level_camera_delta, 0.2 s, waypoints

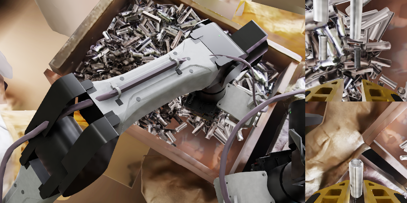R 190 582 69, -6 100 3, -18 -4 98, 14. L 119 658 259, 12 99 3, -47 9 -88, 19. Camera 702, 0 93 37, 100 0 0

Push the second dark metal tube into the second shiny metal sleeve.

R500500500500500500486 L502502493497500499499
